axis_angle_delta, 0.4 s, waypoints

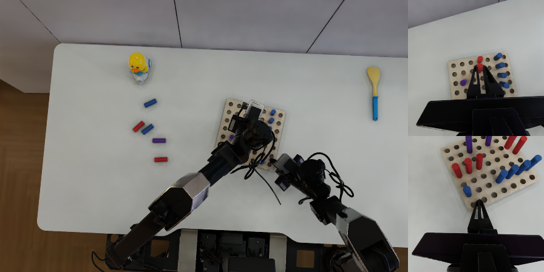R 294 -99 27, 46 62 -64, 81 -59 1, 0. L 424 -23 71, 69 -23 -69, -30 -95 2, 12. Camera 177 103 1302, 14 1 -99, 7 -100 0

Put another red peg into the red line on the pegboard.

right rotation: 0.49 -0.16 0.86 0.3
left position: -0.1 -0.5 -0.3; rotation: 0.44 -0.64 -0.63 0.7; gripper: 0.0
